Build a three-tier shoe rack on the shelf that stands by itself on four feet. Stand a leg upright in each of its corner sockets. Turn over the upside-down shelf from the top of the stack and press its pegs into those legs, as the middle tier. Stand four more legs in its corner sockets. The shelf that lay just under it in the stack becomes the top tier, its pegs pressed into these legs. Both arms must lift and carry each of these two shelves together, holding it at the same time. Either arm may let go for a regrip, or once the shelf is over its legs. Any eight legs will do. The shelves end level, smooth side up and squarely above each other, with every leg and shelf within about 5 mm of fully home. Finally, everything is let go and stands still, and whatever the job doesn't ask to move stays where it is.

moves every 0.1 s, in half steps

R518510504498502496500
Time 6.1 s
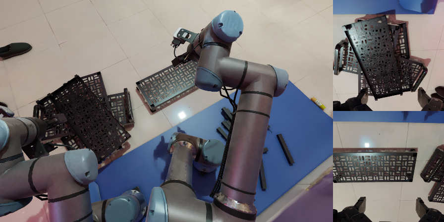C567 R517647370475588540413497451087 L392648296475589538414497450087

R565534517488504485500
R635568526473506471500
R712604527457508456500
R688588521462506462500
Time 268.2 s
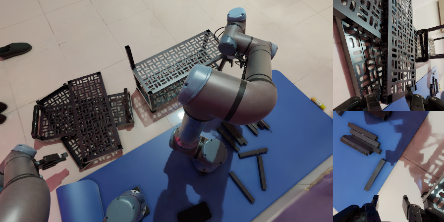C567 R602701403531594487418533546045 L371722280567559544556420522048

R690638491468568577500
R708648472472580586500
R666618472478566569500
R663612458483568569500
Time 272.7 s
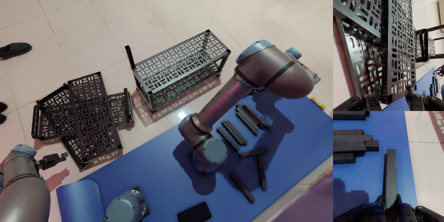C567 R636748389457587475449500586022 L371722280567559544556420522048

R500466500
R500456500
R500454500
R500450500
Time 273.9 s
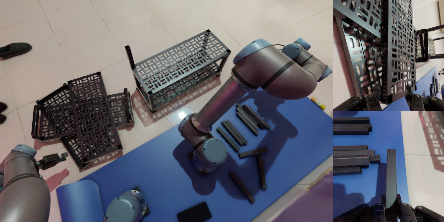C567 R636732389457587475449500586022 L371722280567559544556420522048

R500450500
R500456500
R500468500
R500478500
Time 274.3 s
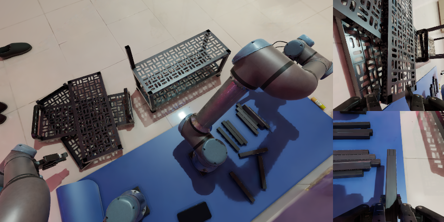C567 R636727389457587475449500586022 L371722280567559544556420522048

R500488500
R500494500
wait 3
R496496500502498501490
R481490500504490505490
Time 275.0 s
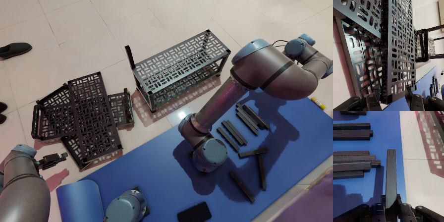C567 R636726389457587475449500586022 L371722280567559544556420522048

R458480500508480510490
R428470498513468517490
R399460496517454525490
R373448491522442533490
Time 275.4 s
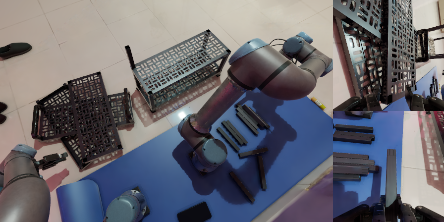C567 R629722389455585474439492579022 L371722280567559544556420522048

R350438487526432538490
R331430479531426545490
R318424471535420550490
R309420463537418554490
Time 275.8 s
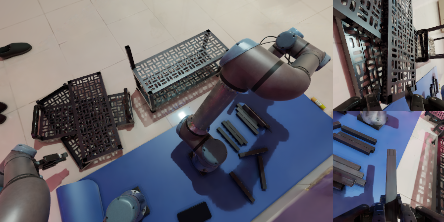C567 R610714387449580469422472556022 L371722280567559544556420522048

R304418455540418556490
R304418448540418556490
R309420444540422556490
R321424440540426556490
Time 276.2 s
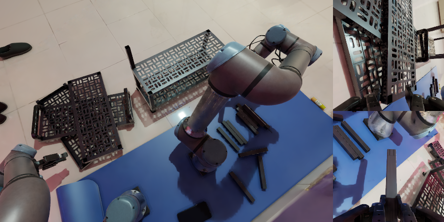C567 R586704382443573463418446521022 L371722280567559544556420522048

R335428439537432554490
R353436441535440550490
R374446445529450544490
R398456452524460536490
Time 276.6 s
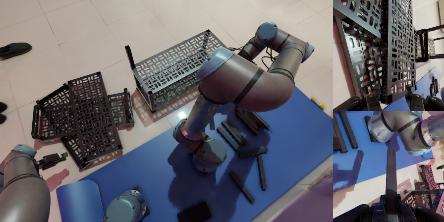C567 R568695375438566458430429491022 L371722280567559544556420522048

R425470465517470525490
R451480476511482516490
R472490487506488509490
R485496493504494505490
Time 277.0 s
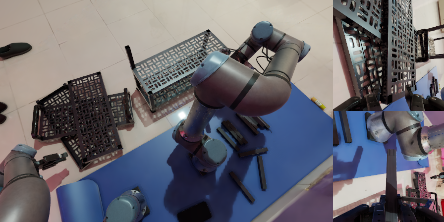C567 R561692372437564456437425481022 L371722280567559544556420522048

R493500496
R497500498
hold
hold
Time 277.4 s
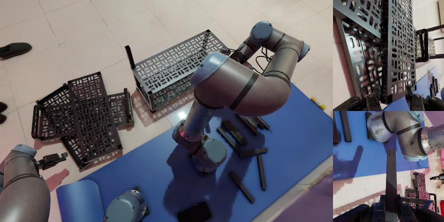C567 R561692372437564456438424480022 L371722280567559544556420522048

R496500500501498503490
R484494499506494506490
R465486499512488510490
R443476500520482517490
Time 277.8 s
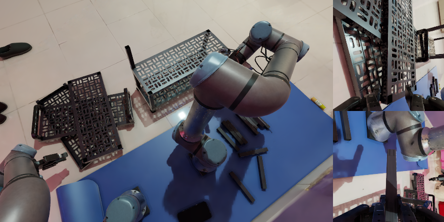C567 R559692371436563456440423476022 L371722280567559544556420522048

R418466498530472524490
R396456496537466531490
R375448492546458536490
R358440486553452543490
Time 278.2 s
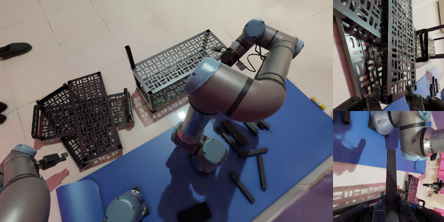C567 R547687371435562456454422458022 L371722280567559544556420522048

R344434478560446547490
R335428470565442550490
R329426461568440554490
R326424450569440555490
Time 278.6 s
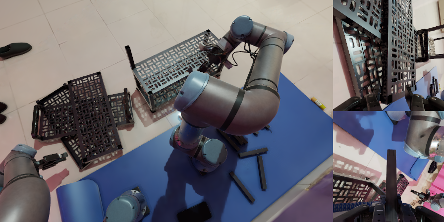C567 R530680369433560457479428433022 L371722280567559544556420522048

R327424441571440556490
R332424433571440556490
R338426427569442555490
R349430424568444554490
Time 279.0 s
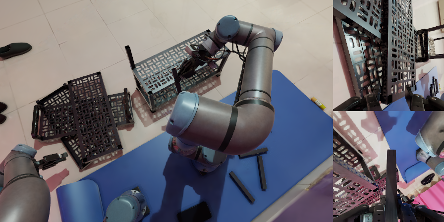C567 R507669360430556457517454413022 L371722280567559544556420522048

R362436423562448551490
R376442423557452548490
R392448428551458544490
R411456435545466538490
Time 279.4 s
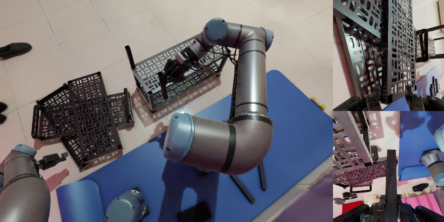C567 R491662351428552455542482411022 L371722280567559544556420522048

R430464447535472531490
R450474459526480523490
R468484475517488515490
R482490487509494508490
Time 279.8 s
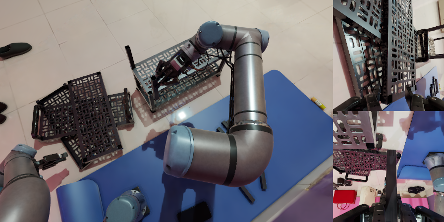C567 R485659346426550455551497414022 L371722280567559544556420522048

R493496493505496503490
R497498498
hold
hold
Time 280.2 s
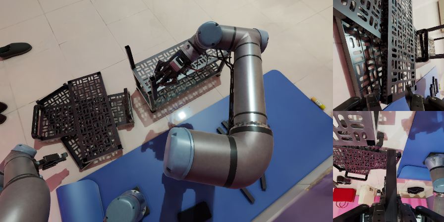C567 R484658345426550455552500415022 L371722280567559544556420522048

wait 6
R498504499503500499490
R489512498510500495490
R479524499524500492490
R468534499536500487490
R458536500549500486490
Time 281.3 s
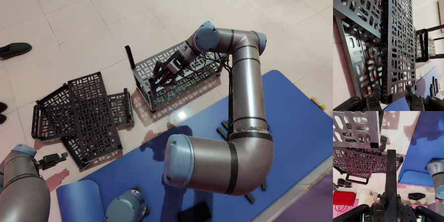C567 R482660345428555458553504415022 L371722280567559544556420522048

R452534501556500486490
R450526501558500487490
R452516501553500491490
R462508500542500493490
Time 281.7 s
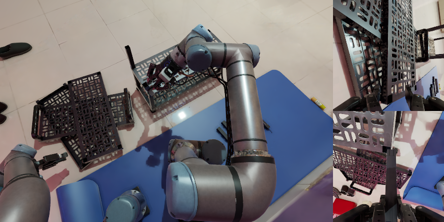C567 R476664346432568473554522418022 L371722280567559544556420522048

R474504500528500496490
R484500499517500499490
R491500499509500501490
R497500498
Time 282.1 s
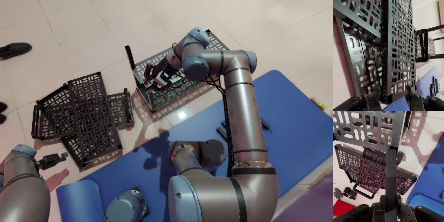C567 R474664346433571480554528421022 L371722280567559544556420522048

hold
hold
hold
hold
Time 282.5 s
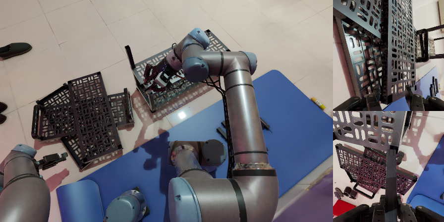C567 R474664346432571480554529421022 L371722280567559544556420522048

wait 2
R500504500
R500510500
R500512500
R500516500
R500512500
R502510501
